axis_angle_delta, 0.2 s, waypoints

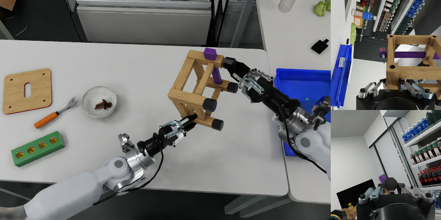R 594 -119 338, 58 79 18, 79 -50 -35, 28. L 510 -54 185, 53 -80 28, -2 32 95, 24. Camera 167 14 896, 45 3 -89, 7 -100 0

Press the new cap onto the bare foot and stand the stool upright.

right position: 0.4 0.3 0.0; rotation: 0.00 0.03 -1.00 0.4; gripper: 4.8
left position: -0.1 -0.1 0.1; rotation: -0.38 -0.91 -0.19 0.1; gripper: 0.0
